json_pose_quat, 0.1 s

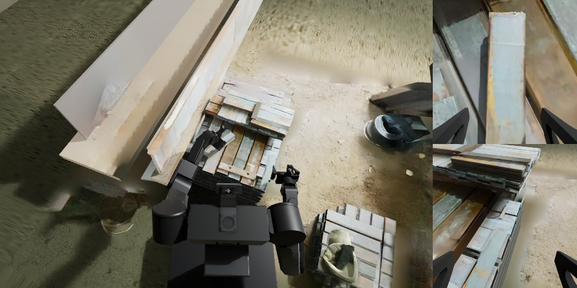R 378 -324 109, 94 -1 -35, -1 -100 -1, 99. L 567 32 54, 33 -35 -88, -72 -70 1, 73. Camera -163 41 1288, 50 1 -86, 2 -100 1
{"right": {"position": [0.378, -0.324, 0.109], "rotation": [0.000, -0.823, 0.005, -0.568], "gripper": 0.099}, "left": {"position": [0.567, 0.032, 0.054], "rotation": [0.099, 0.893, -0.376, 0.227], "gripper": 0.073}}

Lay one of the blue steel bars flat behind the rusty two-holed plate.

{"left": {"position": [0.565, 0.032, 0.045], "rotation": [0.095, 0.894, -0.375, 0.225], "gripper": 0.072}}
